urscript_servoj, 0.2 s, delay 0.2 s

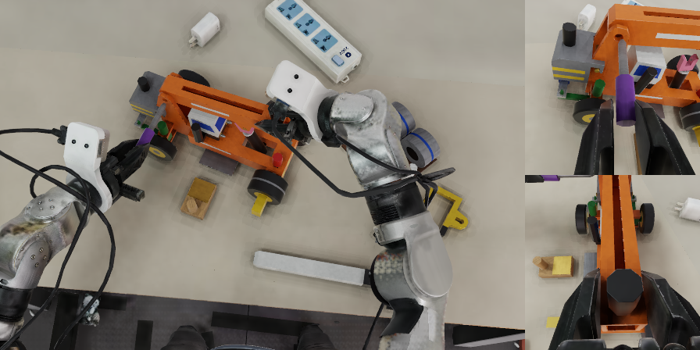R joints -85 -22 43 50 28 32 60, 400 38 159, 19 75 -64, 97 -25 1, 26. L joints -11 67 6 -12 -86 44 3, 343 208 132, 81 -36 -47, -26 -93 25, 13. Camera 60 -6 935, 32 5 -95, 15 -99 0
servoj([-1.4884, -0.3784, 0.7511, 0.8797, 0.4916, 0.5670, 1.0499]) # right
rq_move(174) # right
servoj([-0.1944, 1.1666, 0.1007, -0.2096, -1.4967, 0.7761, 0.0493]) # left
rq_move(213) # left

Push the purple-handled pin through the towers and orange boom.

servoj([-1.4883, -0.3786, 0.7512, 0.8785, 0.4916, 0.5675, 1.0476]) # right
rq_move(222) # right
servoj([-0.2761, 1.1557, 0.0453, -0.1566, -1.4946, 0.7921, 0.0655]) # left
rq_move(255) # left
